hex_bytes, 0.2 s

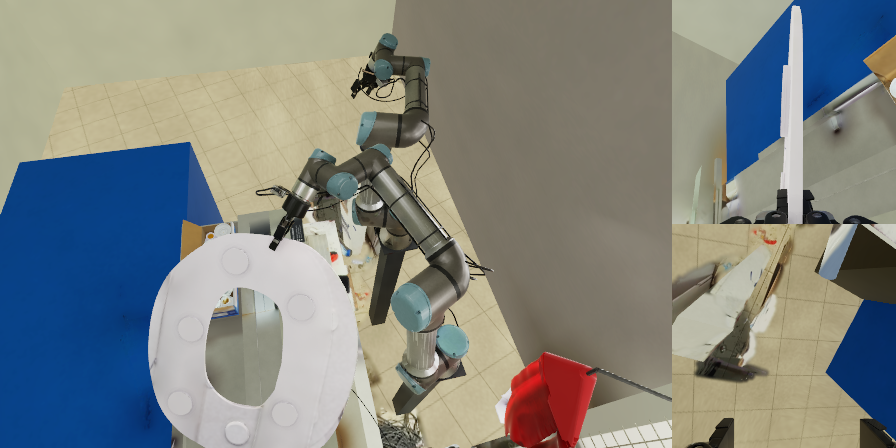R 113 1206 1545, -34 94 8, -79 -24 -57, 87. L -190 1039 621, -50 59 -63, 4 74 67, 10. Camera 1543, 0 83 56, 100 0 0

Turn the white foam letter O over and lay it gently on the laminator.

80080080080080080001483F88C80383C7EF806FFD
